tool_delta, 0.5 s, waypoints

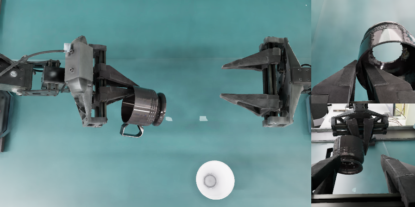R 119 551 186, -100 0 4, 4 -1 100, 46. L -51 630 198, 91 42 4, 5 -1 -100, 3. Camera 802, -1 97 26, 100 1 0

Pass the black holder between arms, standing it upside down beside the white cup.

R433521568492501501499 L505471496509551498497
